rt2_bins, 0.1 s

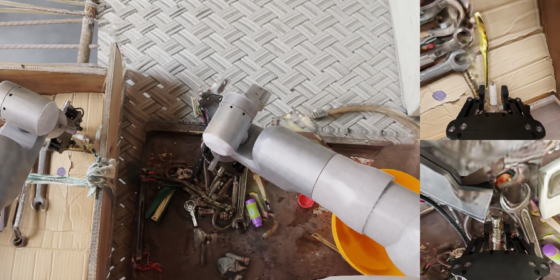R 388 26 18, 0 0 -100, -50 -87 0, 20. L 443 334 53, 17 0 -98, 90 -40 16, 24. Camera 131 53 988, 31 0 -95, 1 -100 0

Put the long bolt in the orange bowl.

0 128 128 127 128 128 128 180 128 128 128 128 128 128 163
